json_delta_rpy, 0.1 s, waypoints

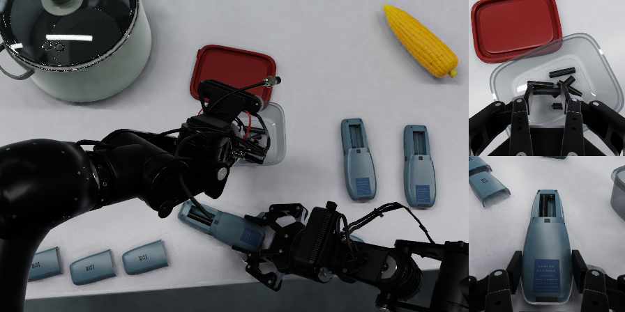R 284 1 20, 30 76 -57, 93 -36 0, 52. L 452 22 40, 44 -17 -88, -37 -93 0, 41. Camera 147 11 877, 30 1 -95, 2 -100 -1

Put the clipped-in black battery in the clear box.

{"right": {"position": {"x": -0.6, "y": 0.6, "z": 0.4}, "rotation": {"roll": 0.0, "pitch": -0.1, "yaw": -0.8}, "grip": 0.14}, "left": {"position": {"x": 1.6, "y": 3.0, "z": -0.6}, "rotation": {"roll": 0.2, "pitch": 0.0, "yaw": 0.4}, "grip": 0.35}}
